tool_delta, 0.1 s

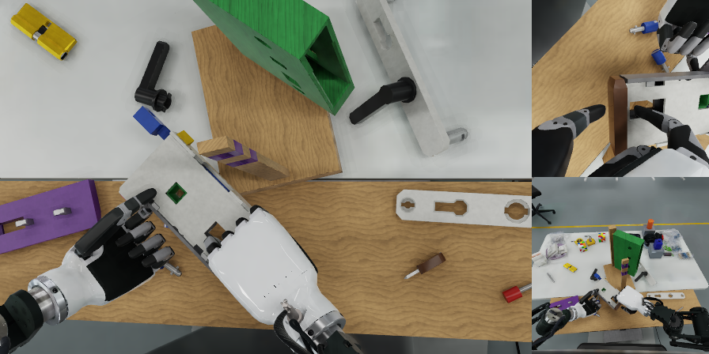R -188 737 -32, -37 92 12, -65 -35 67, 29, tips -3 111 204, -4 161 210, -13 120 143, -34 125 144, -52 130 146. L -290 741 46, 65 1 76, -6 100 3, 26, tips 11 112 206, 12 159 211, 20 119 144, 41 125 145, 59 131 146. Camera 859, -21 97 8, 98 21 0

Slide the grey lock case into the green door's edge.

R501500471501504506508t500501500i500499500 L500500499500501500474t500500500i500500500m500500500
